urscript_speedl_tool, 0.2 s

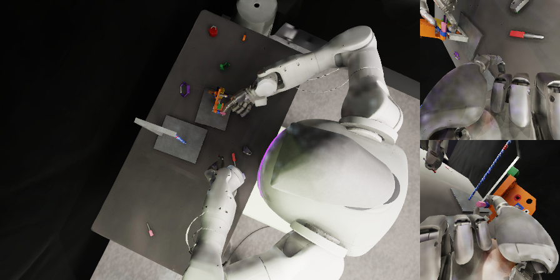R 61 970 211, -70 -17 -70, 5 -98 19, 28, tips -52 -68 199, -49 -103 198, -29 -70 100, -9 -76 95, 8 -85 85. L 43 1000 7, 34 73 59, -41 68 -60, 8, tips -41 89 189, -40 103 189, -23 78 97, -4 79 90, 17 85 83. Camera 1089, 0 100 9, 100 0 0

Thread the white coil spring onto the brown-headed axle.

speedl(in_tool([0.000, 0.000, 0.000, 0.00, 0.00, 0.00]), a=5) # right
rq_move(175) # right
set_thumb([0.000, 0.000, 0.000]) # right
set_index([0.000, 0.000, 0.000]) # right
set_middle([0.000, 0.000, 0.000]) # right
set_ring([0.000, 0.000, 0.000]) # right
set_little([0.000, 0.000, 0.000]) # right
speedl(in_tool([0.014, -0.020, 0.009, 0.14, -0.07, -0.45]), a=5) # left
rq_move(255) # left
set_thumb([0.000, 0.000, 0.000]) # left
set_index([0.000, 0.000, 0.000]) # left
set_middle([0.000, 0.000, 0.000]) # left
set_ring([0.000, 0.000, 0.000]) # left
set_little([0.000, 0.000, 0.000]) # left
